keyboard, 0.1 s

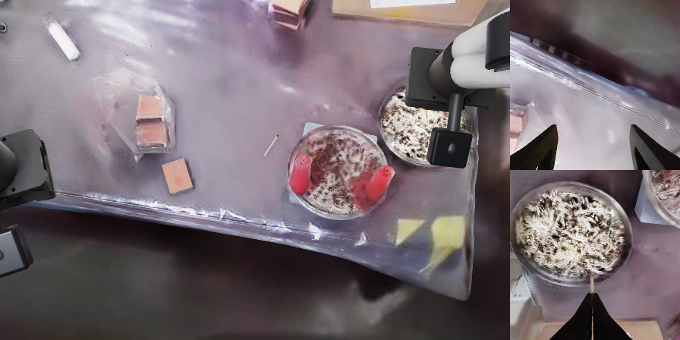R 237 619 332, 2 98 18, -99 0 12, 1. L -266 568 177, 0 100 0, -95 0 -32, 51. Camera 739, 0 94 35, 100 0 0

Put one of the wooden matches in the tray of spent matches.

R> d4 f13 w3 x1
